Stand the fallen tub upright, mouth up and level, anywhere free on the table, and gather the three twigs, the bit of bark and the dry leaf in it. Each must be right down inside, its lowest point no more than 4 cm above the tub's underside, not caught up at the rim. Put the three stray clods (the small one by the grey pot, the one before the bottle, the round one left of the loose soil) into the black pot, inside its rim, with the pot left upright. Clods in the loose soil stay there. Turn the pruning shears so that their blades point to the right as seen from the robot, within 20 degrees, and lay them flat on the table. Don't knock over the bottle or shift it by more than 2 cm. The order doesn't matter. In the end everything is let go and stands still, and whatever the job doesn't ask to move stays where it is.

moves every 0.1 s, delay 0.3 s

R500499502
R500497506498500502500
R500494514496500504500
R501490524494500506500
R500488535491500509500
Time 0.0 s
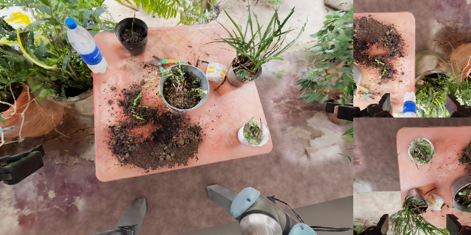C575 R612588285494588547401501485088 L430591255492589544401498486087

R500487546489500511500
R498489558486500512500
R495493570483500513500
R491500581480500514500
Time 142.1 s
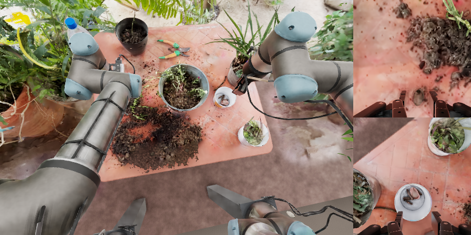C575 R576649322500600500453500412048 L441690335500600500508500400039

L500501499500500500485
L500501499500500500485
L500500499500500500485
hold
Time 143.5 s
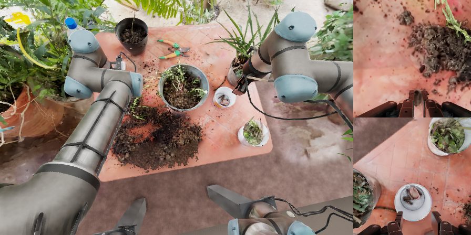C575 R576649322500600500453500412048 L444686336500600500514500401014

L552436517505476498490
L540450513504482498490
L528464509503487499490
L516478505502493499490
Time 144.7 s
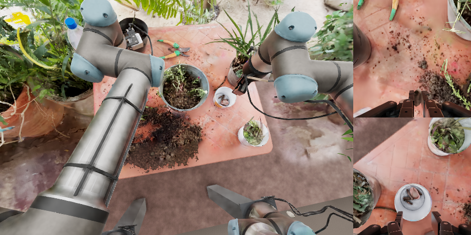C575 R576649322500600500453500412048 L463661342501600507544506410014

hold
L499501503
L500498513501498500490
L500495527501496500490
L500493543501492499490
L498491557502489499490
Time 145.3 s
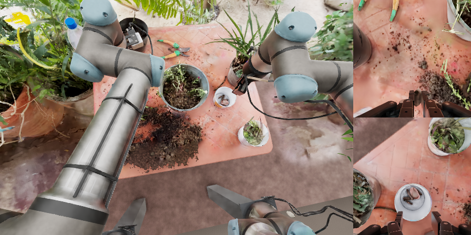C575 R576649322500600500453500412048 L463660343501600507544506410014

L497489569502486499490
L496488576503483499490
L494489579503482499490
L492490579503481499490
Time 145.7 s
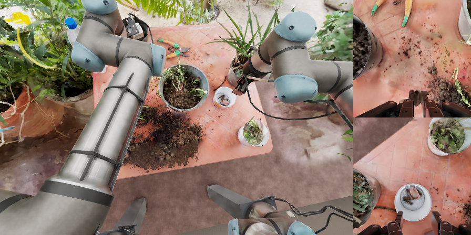C575 R576649322500600500453500412048 L464658352501600509548507413014

L490492574503481498490
L488494567503481498490
L488497558503482498490
L488499548502484499490
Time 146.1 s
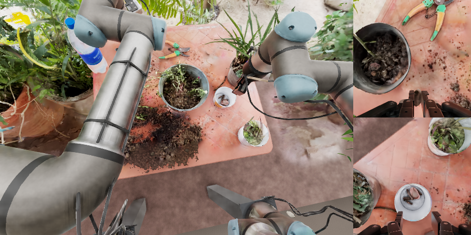C575 R576649322500600500453500412048 L463654371501599512560509421014

L489501537502487499490
L491503526501490499490
L493504516501494499490
L495504509500496500490
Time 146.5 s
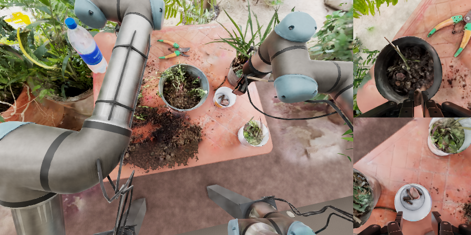C575 R576649322500600500453500412048 L460652386500599515571510431014

L497505504
L498505502
L498505501
L498504500
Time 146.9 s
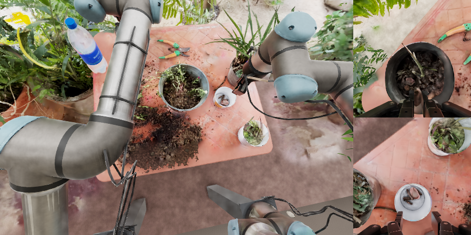C575 R576649322500600500453500412048 L459652390500599516576511435014

L499504500
L499503500
L499502500
hold
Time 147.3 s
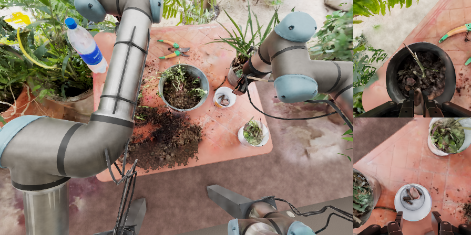C575 R576649322500600500453500412048 L458652391500599516576511436014

hold
hold
hold
L501505500
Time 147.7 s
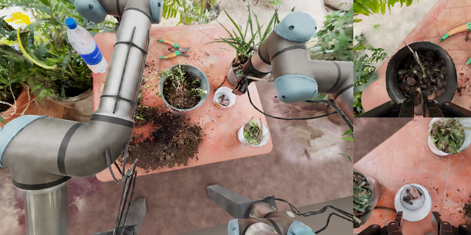C575 R576649322500600500453500412048 L458653391499599515576510436014

L501511500
L501517500
L501520500
L501517500
L501517500
L501517500
L501518500
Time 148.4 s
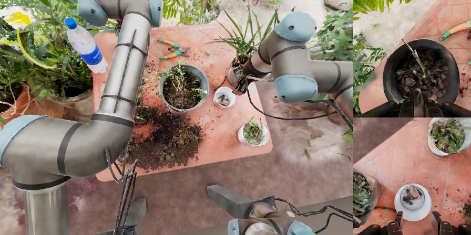C575 R576649322500600500453500412048 L458657391499599515576510436014

L501519500
L501516500
L501511500501500500514
L501506500500500500512
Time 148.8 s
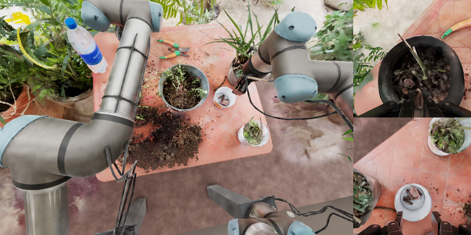C575 R576649322500600500453500412048 L458662391499599515576510436014

L501502500500500500512
L500499500500500500512
L500499500500500500510
hold
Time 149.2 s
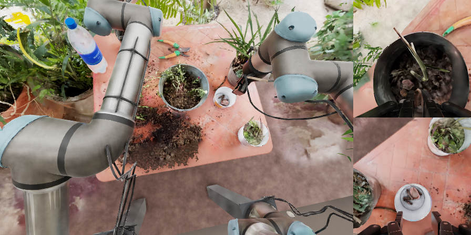C575 R576649322500600500453500412048 L458666391499599515576510436015

hold
hold
hold
hold
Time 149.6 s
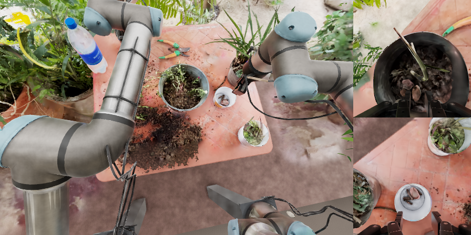C575 R576649322500600500453500412048 L458666391499599515576510436026

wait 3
L501477500
L501454500
L501434494500500500522
L502421488500500500522
L504414479501500500522
L504431482501500499522
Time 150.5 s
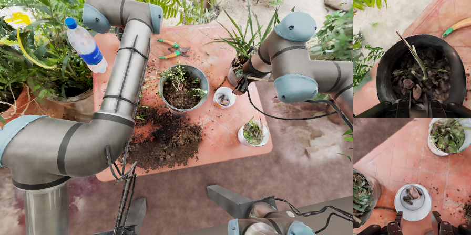C575 R576649322500600500453500412048 L458662391499599515576510436026

L505431477501500500513
L504451482
L503465487
L502479492
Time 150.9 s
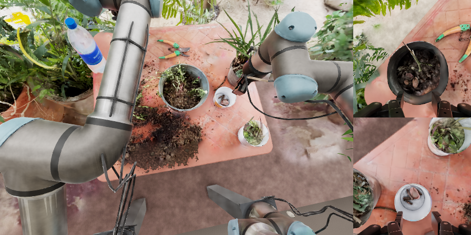C575 R576649322500600500453500412048 L458644387499599515576510436048

L501489496
L501494498
L501496499
L501497499
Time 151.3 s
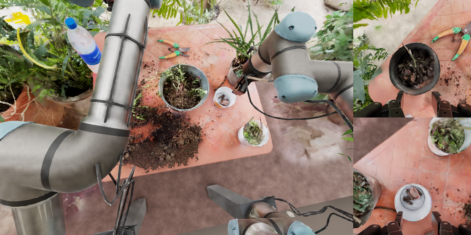C575 R576649322500600500453500412048 L459634384499599516576511436048

L500498500
hold
hold
hold
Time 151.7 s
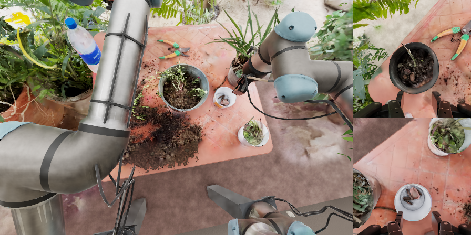C575 R576649322500600500453500412048 L459633383499599516576511436048

hold
hold
hold
hold
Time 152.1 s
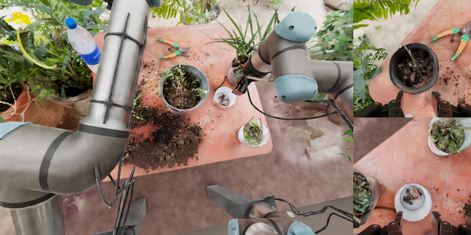C575 R576649322500600500453500412048 L459633383499599516576511436048

hold
hold
hold
hold
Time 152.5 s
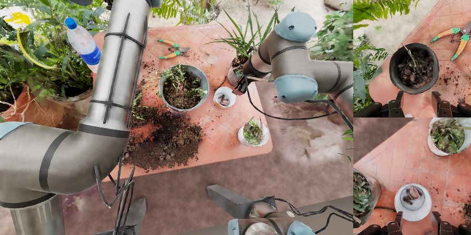C575 R576649322500600500453500412048 L459633383499599516576511436048

hold
hold
hold
hold
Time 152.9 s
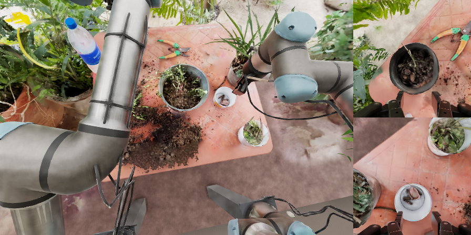C575 R576649322500600500453500412048 L459633383499599516576511436048

done
